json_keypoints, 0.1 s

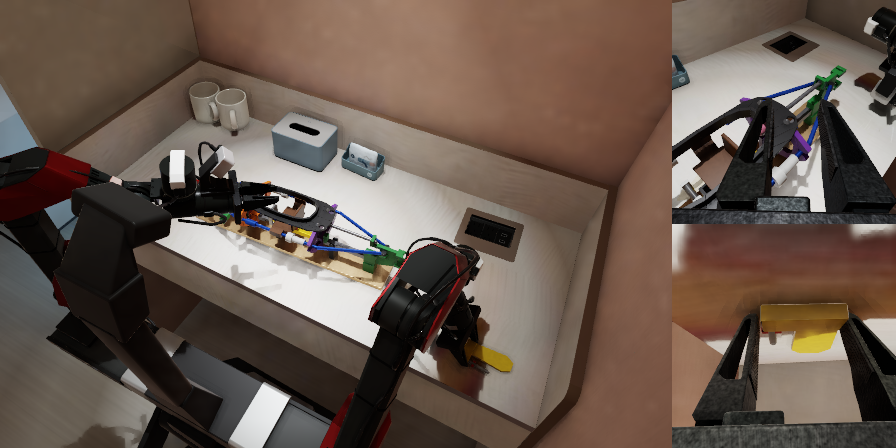R 310 -429 14, 0 -47 -88, 100 -2 0, 47. L 289 5 234, 73 -68 -13, -67 -74 7, 25. Camera -192 -428 854, 57 35 -74, 52 -85 0
{"right": {"points": [310.1, -371.9, 119.3, 275.8, -428.3, 13.5, 343.3, -429.5, 13.8]}, "left": {"points": [201.6, 85.8, 250.0, 273.6, -11.7, 235.6, 303.7, 21.2, 232.6]}}

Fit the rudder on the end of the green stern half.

{"right": {"points": [310.4, -371.6, 121.3, 298.1, -428.3, 15.6, 322.4, -428.7, 15.8]}, "left": {"points": [201.6, 85.7, 250.0, 273.5, -11.9, 235.7, 303.8, 21.3, 232.7]}}
